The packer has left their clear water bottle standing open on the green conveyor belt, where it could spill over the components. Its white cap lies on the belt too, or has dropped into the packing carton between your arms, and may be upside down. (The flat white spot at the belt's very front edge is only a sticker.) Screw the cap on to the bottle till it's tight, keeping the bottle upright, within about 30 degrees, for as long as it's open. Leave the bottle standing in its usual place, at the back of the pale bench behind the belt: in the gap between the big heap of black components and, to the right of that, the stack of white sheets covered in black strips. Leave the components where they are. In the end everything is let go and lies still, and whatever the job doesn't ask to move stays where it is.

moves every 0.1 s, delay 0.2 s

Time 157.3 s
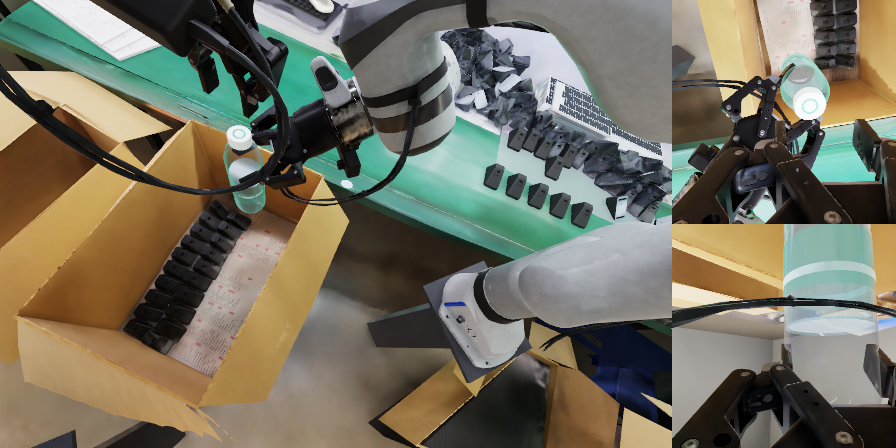C566 R478613317417550475529501404056e603513272 L481574317500600501414500552052e403521226

L500501502
hold
hold
hold
hold
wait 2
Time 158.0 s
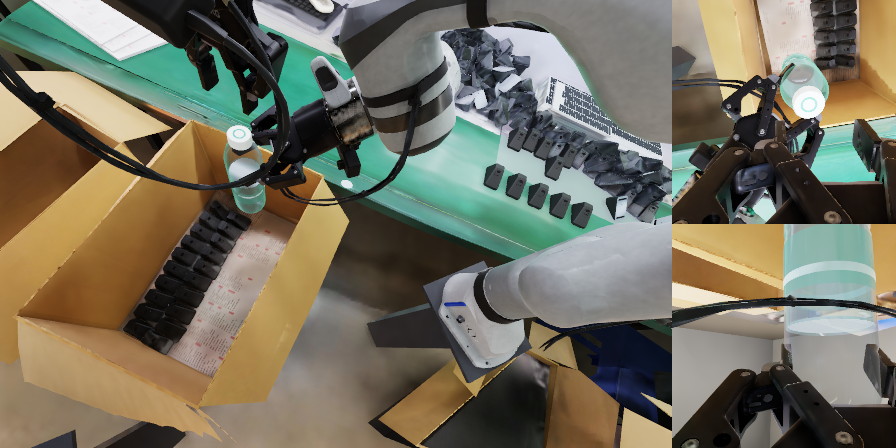C566 R478613317417550475529501404056e603513272 L481574317500600500414500552052e403522226

hold
R505500516500503500490e500500503
R519497559500513501490e501500509
R546493617500525501490e503499517
R583491660500535502490e506499525
R559496600500521501490e504500518
R585498602500524501490e508500519
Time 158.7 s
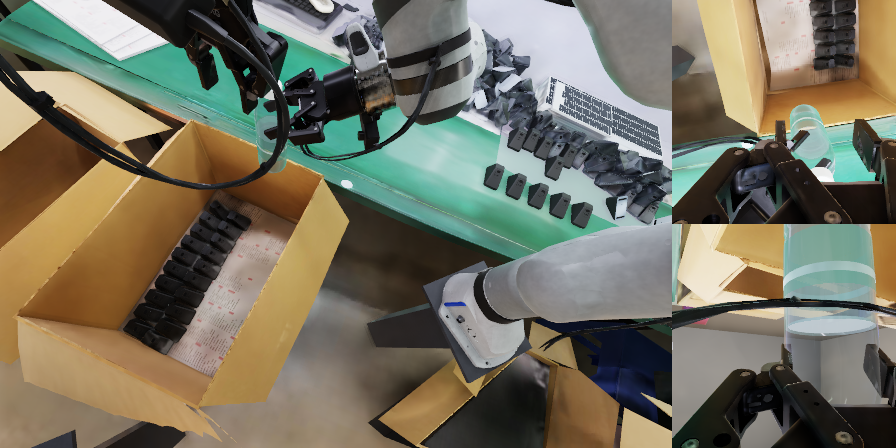C566 R492611351413550498502500400056e605512275 L481574317500600501414500552052e404522226

R639497626498539500490e514500518
R626493609502531500490e514500515
R643500580501528502490e517501518
R678506564497540499490e519501513
R659494555502533498490e517500506
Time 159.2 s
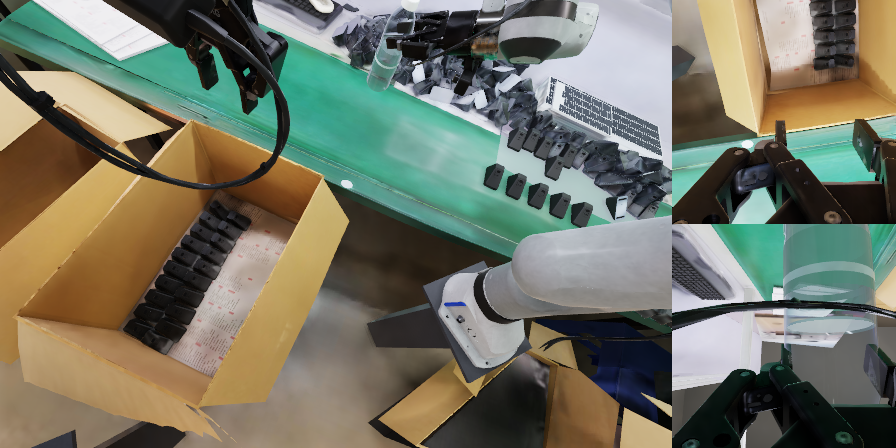C566 R552609409424548544449500414056e611512284 L481574317500600501414500552052e404522226

R655500520502525502490e519501508
R659512497495534499490e517501506
R642500498500527497490e515501502
R615499481502518501490e515501501
R587509476496520501490e510501502
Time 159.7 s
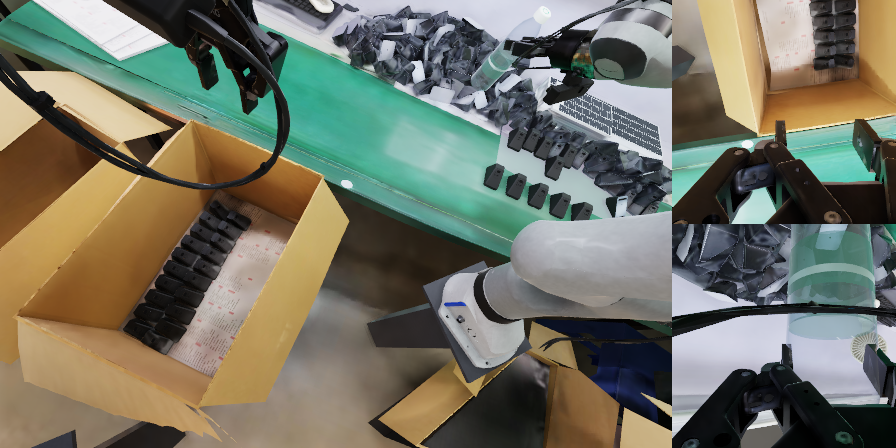C566 R652608423471549582406502466055e620512287 L481574317500600501414500552052e404522226

R595503474498519497490e510501499
R537498487502504500490e506500499
R494505502
R492503505
R504499500
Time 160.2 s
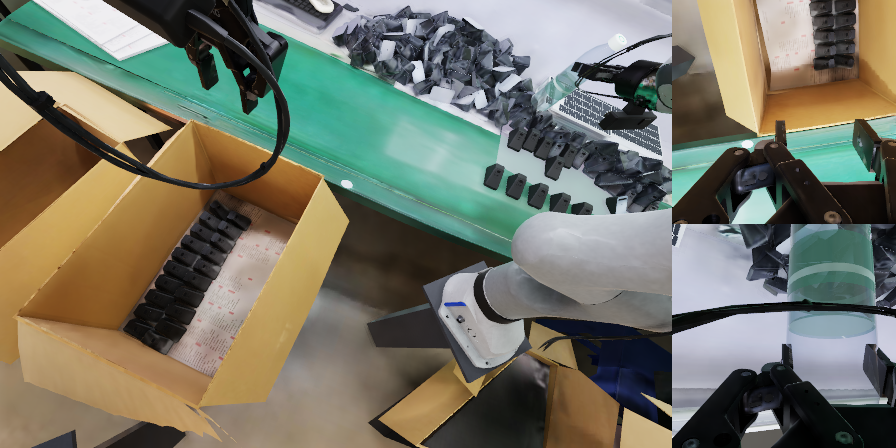C566 R678610415487551585401500484055e625513287 L481574317500600501414500552052e404522226

R504500499
hold
hold
hold
hold
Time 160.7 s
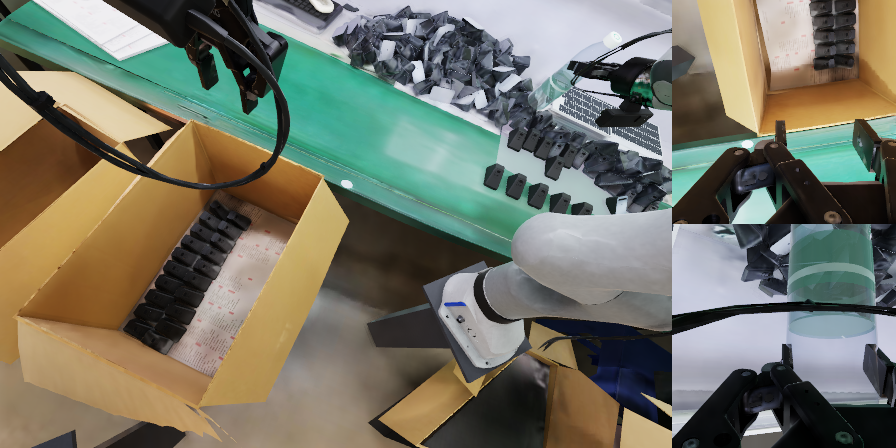C566 R677610415487552584401500485055e625513288 L481574317500600501414500552052e404522226

R504502505500501500490
R507502511500502500490
R514502523499504500490
R518501531498505500490
R514501526498504500490
R514501524499504500490
